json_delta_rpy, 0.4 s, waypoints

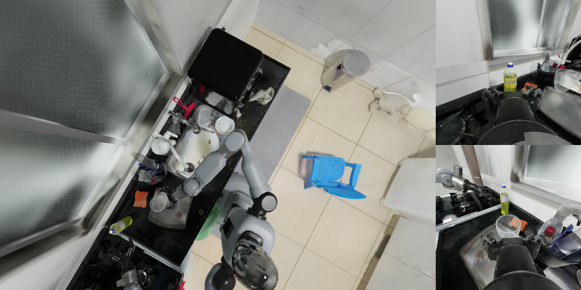R 489 112 273, 46 67 -58, 83 -56 0, 101. L 583 427 287, 77 -54 -34, -57 -82 0, 101. Camera 310 -274 1572, 4 -7 -100, -87 -50 0

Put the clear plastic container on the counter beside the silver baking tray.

{"right": {"position": {"x": -25.6, "y": -43.6, "z": 15.0}, "rotation": {"roll": -3.7, "pitch": -0.4, "yaw": 0.0}, "grip": 0.92}, "left": {"position": {"x": -0.2, "y": -0.1, "z": -0.3}, "grip": 1.00}}
